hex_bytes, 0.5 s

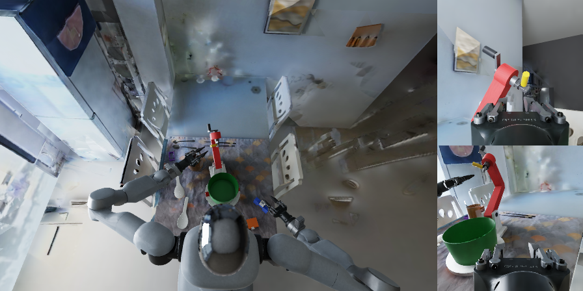R 310 1263 382, -53 30 79, 85 14 51, 45. L -52 1146 631, 81 -19 55, 56 0 -83, 31. Camera 1425, 2 87 50, 100 -2 0

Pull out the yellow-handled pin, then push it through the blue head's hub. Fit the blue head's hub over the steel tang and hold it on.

52785F6289A18F66AE8D18908A78727A6A00838B04
